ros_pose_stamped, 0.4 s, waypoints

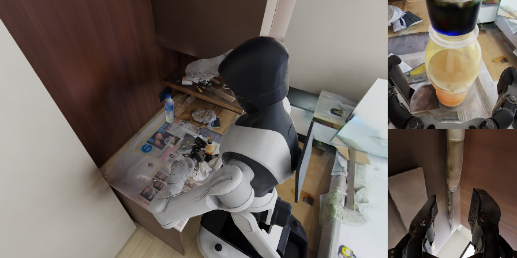R 446 -475 295, -6 -78 -63, -5 -63 78, 43. L 249 -115 83, -22 -96 -18, -97 23 0, 117. Camera -55 583 1099, 34 -57 -74, -86 -52 0
right_pose: {position: {x: 0.4457, y: -0.4747, z: 0.2950}, orientation: {x: 0.902, y: -0.034, z: -0.015, w: 0.430}}
right_gripper: {position: 0.0434}
left_pose: {position: {x: 0.2494, y: -0.1146, z: 0.0831}, orientation: {x: 0.475, y: -0.602, z: 0.400, w: 0.502}}
left_gripper: {position: 0.1168}

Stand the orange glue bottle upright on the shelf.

right_pose: {position: {x: 0.4457, y: -0.4747, z: 0.2949}, orientation: {x: 0.902, y: -0.034, z: -0.014, w: 0.430}}
left_pose: {position: {x: 0.2497, y: -0.1200, z: 0.0832}, orientation: {x: 0.475, y: -0.601, z: 0.400, w: 0.502}}
left_gripper: {position: 0.0761}
